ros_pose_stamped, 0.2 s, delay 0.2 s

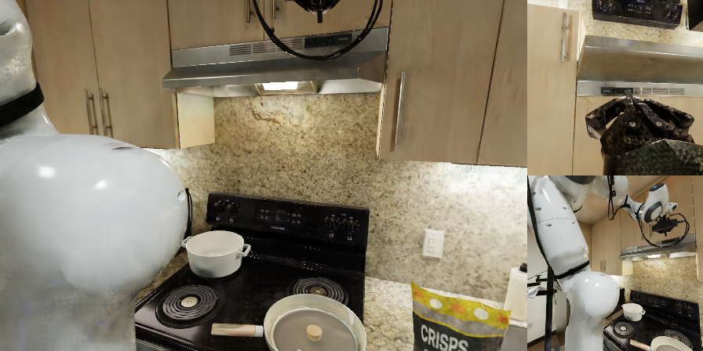R 619 -4 887, 87 25 -42, -27 96 0, 0. Camera -89 -262 640, 84 50 -21, 51 -86 0
pose: {position: {x: 0.6186, y: -0.0037, z: 0.8868}, orientation: {x: -0.118, y: 0.835, z: 0.073, w: 0.533}}
gripper: {position: 0.0001}

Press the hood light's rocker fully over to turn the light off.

pose: {position: {x: 0.7203, y: 0.0040, z: 0.8828}, orientation: {x: -0.119, y: 0.804, z: 0.084, w: 0.576}}
gripper: {position: 0.0000}
